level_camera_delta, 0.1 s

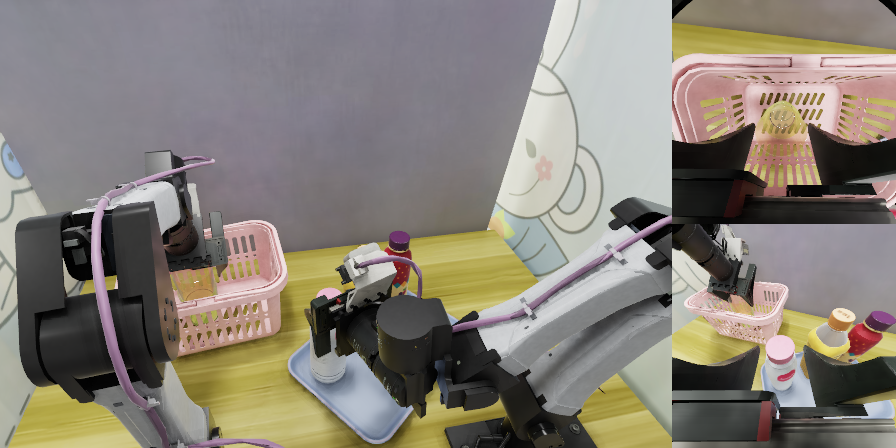R -9 456 412, -52 4 85, 86 0 52, 70. L -263 517 540, -15 84 52, 96 0 27, 85. Camera 635, 0 60 80, 100 0 0

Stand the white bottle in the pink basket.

R497499501500498500499 L499503500500499499502
